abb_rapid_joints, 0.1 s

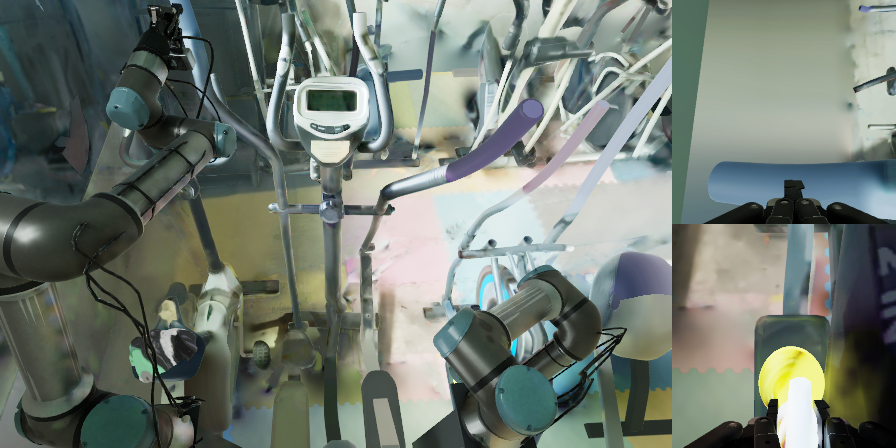R joints 30 26 96 -215 -91 -239, 253 -565 385, 1 -4 -100, -2 -100 4, 32. L joints 73 -62 82 -208 -86 -89, 823 292 1558, 96 -22 15, 15 -3 -99, 1. Camera -132 -24 2043, 56 -2 -83, -6 -100 -1
T_ROB_R: MoveAbsJ [29.9,26.5,95.9,-214.5,-90.8,-238.7], vmax, fine, tool0;
T_ROB_R: g_MoveTo 32.5;
T_ROB_L: MoveAbsJ [73.1,-62.5,81.8,-208.4,-85.9,-89.4], vmax, fine, tool0;
T_ROB_L: g_MoveTo 0.6;

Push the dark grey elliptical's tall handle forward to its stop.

T_ROB_R: MoveAbsJ [29.8,27.1,95.4,-214.3,-90.8,-238.8], vmax, fine, tool0;
T_ROB_R: g_MoveTo 0.0;
T_ROB_L: g_MoveTo 0.4;
